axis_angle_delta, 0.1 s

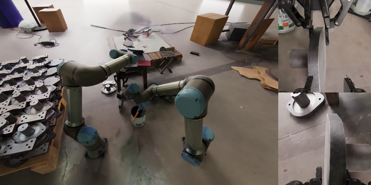R 367 196 165, 42 38 -82, 14 -93 -35, 29. L 480 217 227, -54 14 -83, -17 95 26, 45. Camera -340 57 954, 71 -1 -71, -2 -100 0

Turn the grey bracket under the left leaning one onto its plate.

right position: -0.1 0.5 0.1; rotation: -0.93 -0.35 -0.12 1.1; gripper: 2.8
left rotation: 0.21 -0.86 0.46 0.1; gripper: 4.6
